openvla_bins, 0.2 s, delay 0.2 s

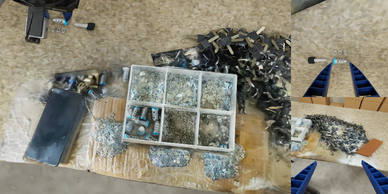R 442 254 666, -7 -62 78, 100 -7 4, 102. L -213 -197 914, -4 26 96, -99 -13 -1, 40. Camera 875, 5 -26 -96

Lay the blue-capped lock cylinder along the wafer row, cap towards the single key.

128 128 128 128 128 128 255 129 127 103 128 128 128 149
